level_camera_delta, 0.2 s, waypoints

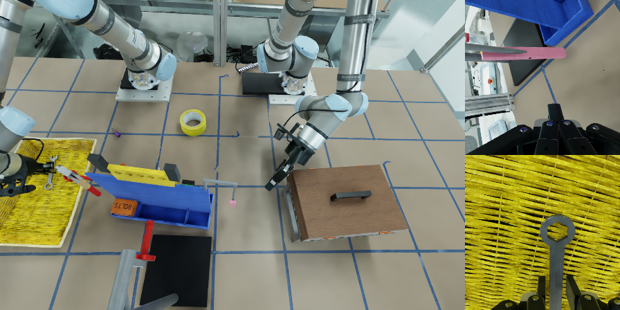R -652 787 346, -6 95 30, -98 0 -21, 24. L 150 636 246, -56 61 -56, 30 78 55, 0. Camera 813, 5 87 49, 100 -5 0

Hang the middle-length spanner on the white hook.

R500500500500500500476 L500500500500500500501
